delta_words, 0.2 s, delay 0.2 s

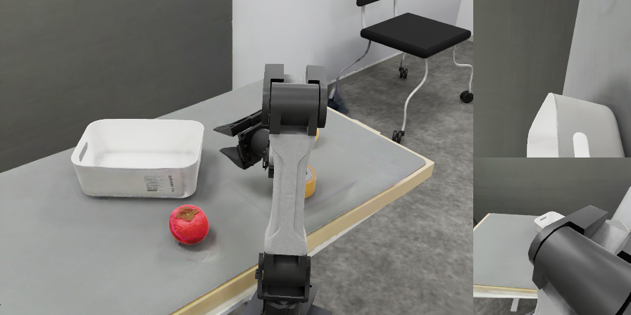R -33 626 1008, -58 20 79, 23 97 -7, 51. Camera 743, 0 55 83, 100 0 0

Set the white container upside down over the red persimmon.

R left 14 down 7 away 12 tipnear 1 ccw 2 close 1
